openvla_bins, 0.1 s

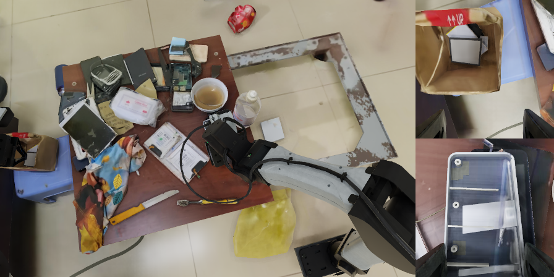R 40 12 765, -21 -19 96, 93 -34 14, 61. L -478 40 639, -4 22 97, 100 4 3, 61. Camera 768, 1 -32 -95

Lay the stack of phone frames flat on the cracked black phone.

128 128 128 127 128 128 110 128 128 128 128 128 128 158
